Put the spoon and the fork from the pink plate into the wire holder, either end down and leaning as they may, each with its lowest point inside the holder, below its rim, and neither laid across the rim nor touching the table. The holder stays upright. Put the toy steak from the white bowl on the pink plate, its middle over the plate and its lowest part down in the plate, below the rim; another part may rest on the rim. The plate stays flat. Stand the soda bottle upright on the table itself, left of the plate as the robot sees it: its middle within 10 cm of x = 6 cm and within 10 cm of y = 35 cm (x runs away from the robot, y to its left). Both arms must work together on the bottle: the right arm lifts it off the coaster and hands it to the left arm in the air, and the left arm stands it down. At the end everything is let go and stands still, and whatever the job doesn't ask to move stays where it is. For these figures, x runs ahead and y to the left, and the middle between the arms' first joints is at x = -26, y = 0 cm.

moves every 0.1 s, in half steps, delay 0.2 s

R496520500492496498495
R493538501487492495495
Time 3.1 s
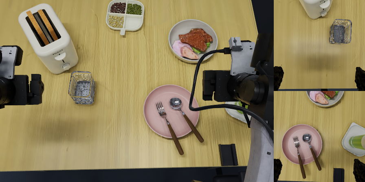C568 R554641312496587548600502504094 L430644310501589545600499501094

R483582502469482491485
R477614506456474486487
R476634508448468482481
R478640507448466479486
R482636504448464478480
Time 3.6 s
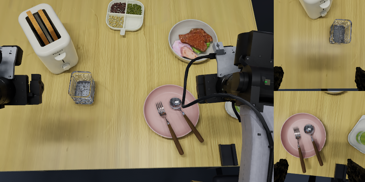C568 R549658313494596528599502515071 L430644310501589545600499501094

R482634504449464476487
R482632504448464478482
R484634501448464478487
R490606497457470482488
R497580494465474484494
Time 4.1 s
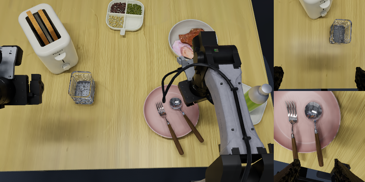C568 R542686315502600492593501537040 L430644310501589545600499501094

R505540491480484490500
R507516490489488492500
R506502488492492494500
R507500486492494494500
R507500483489494494500
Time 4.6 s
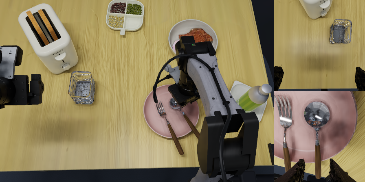C568 R541696316508598482590501545034 L430644310501589545600499501094

R507500483491494495500
R504500484491496495500
R504500484490498497500
R502500483490498497500
R503500486492500498500
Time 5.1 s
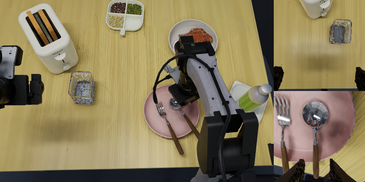C568 R542696316510598481588500547034 L430644310501589545600499501094

R501498489
R501496494
R500498496
hold
hold
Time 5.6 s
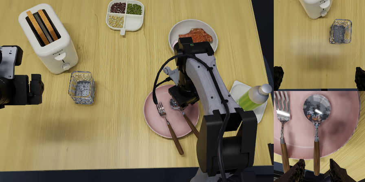C568 R542697314511597478588501547034 L430644310501589545600499501094

hold
R500514496
R504530488
R507554483502498501500
R507566490508498502500
R507566504514498503500
R508562515519498503500
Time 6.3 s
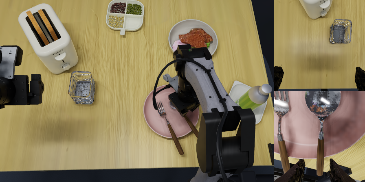C568 R543704307512595470588504547034 L430644310501589545600499501094

R506550523521498502500
R505542525519500503500
R505526530519500503500
R505516530517500502500
R505510525512502502500
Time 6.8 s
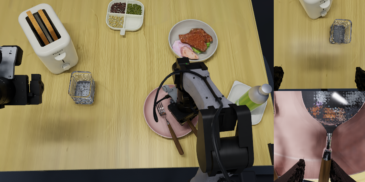C568 R543713305512595472587503549034 L430644310501589545600499501094

R505508521511502501500
R504506518511502501466
R504506518511502501466
R504504513508502502488
R502504513508500502489
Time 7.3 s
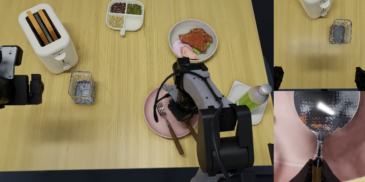C568 R544714306512596475587502548012 L430644310501589545600499501094

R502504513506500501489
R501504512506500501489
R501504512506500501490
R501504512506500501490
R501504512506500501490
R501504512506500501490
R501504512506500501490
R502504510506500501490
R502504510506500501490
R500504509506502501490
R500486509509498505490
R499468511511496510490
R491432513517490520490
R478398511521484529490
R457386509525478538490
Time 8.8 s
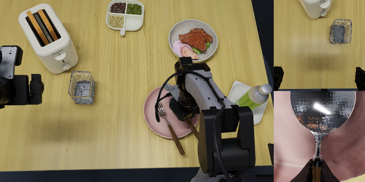C568 R545712308510597478587502550011 L430644310501589545600499501094

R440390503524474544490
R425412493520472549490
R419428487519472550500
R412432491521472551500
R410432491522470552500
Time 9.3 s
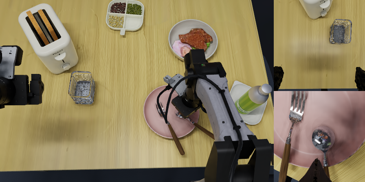C568 R538697311492600496578509562000 L430644310501589545600499501094

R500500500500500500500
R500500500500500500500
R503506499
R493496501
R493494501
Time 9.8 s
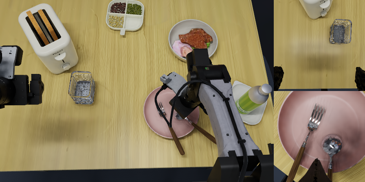C568 R534693311483598501572512568000 L430644310501589545600499501094

R493494501
R500498496497500496514
R507500490491500491507
R524504481482498479509
R535508471473498470500
R544508464468498463512
R546504459467498460508
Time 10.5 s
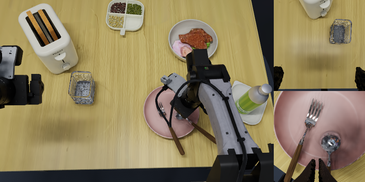C568 R538695309490599496573510568011 L430644310501589545600499501094

R547500457466498457512
R551498454464498456508
R553498455463498454512
R554498453463498454508
R549508458468498458509
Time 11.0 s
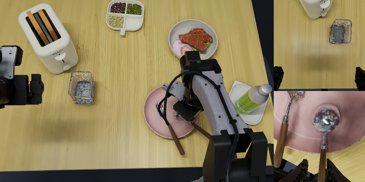C568 R546699304514597478573505568030 L430644310501589545600499501094

R543518461471500465505
R532530465478500473500
R520542465481500481500
R512540477489500487500
R507534490496500491500
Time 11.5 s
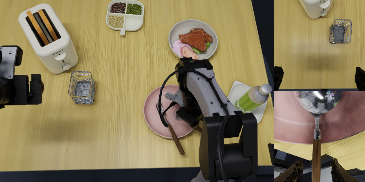C568 R553705298530588464573503568039 L430644310501589545600499501094

R504518497497500494500
R502508496497500494500
R502502496497500494500
R501500494496502495500
R500498491496502495461
